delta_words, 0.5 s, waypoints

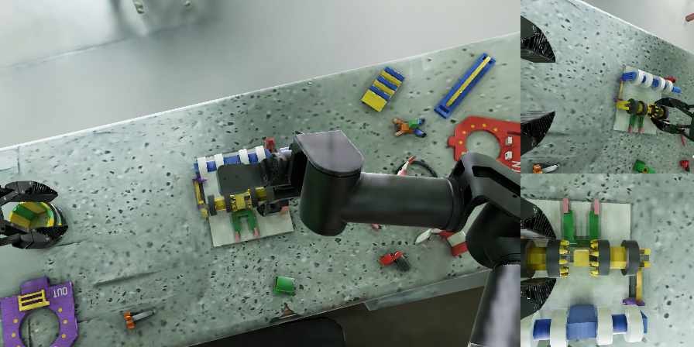R 2 966 272, -27 96 4, -19 -9 98, 43. L -352 807 195, 52 82 24, 41 0 -91, 55. Camera 1018, 0 95 31, 100 0 0

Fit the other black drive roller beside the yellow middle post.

R left 2 tipaway 0 close 43 L right 0 open 1
